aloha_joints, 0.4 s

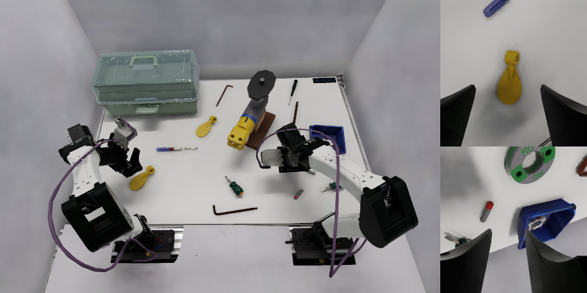R joints 26 77 48 -43 14 -67, 266 -252 89, 38 -9 -92, 93 4 38, 40. L joints 31 76 54 -55 41 63, 252 354 126, 49 -47 -74, -62 -78 8, 81. Camera -167 25 946, 50 2 -87, -1 -100 -2
[0.536, 1.325, 0.947, -0.960, 0.714, 1.096, 0.99, 0.461, 1.341, 0.835, -0.752, 0.245, -1.164, 0.49]

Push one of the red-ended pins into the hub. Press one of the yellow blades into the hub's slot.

[0.697, 1.314, 0.809, -1.015, 0.667, 1.456, 1.00, 0.575, 1.229, 0.791, -0.951, 0.211, -1.325, 0.49]
